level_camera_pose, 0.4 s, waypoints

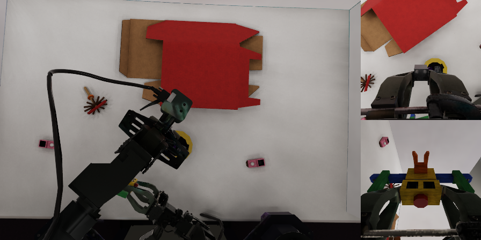R -115 687 -124, -82 0 57, 0 -100 0, 59. L -30 634 18, 16 96 22, 79 1 -61, 23. Camera 854, 1 100 7, 100 -1 0
R471672219418500557500400500059 L492659255516596522579501439023

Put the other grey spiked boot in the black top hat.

R471672219418500557500400500018 L499686245516596525585500447000
